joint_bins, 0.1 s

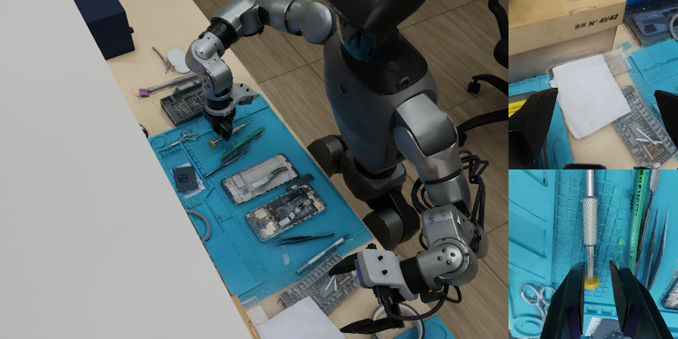R joints -53 -66 42 0 -44 -75 62, 210 -195 28, -2 1 -100, -24 97 1, 20. L joints -5 49 53 -42 1 85 -83, 222 282 158, 75 -30 -59, -36 -93 3, 82. Camera 459 465 857, -26 -53 -81, -89 45 0

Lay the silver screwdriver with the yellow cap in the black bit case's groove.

129 130 127 130 123 127 125 58 128 128 128 128 128 128 128 255
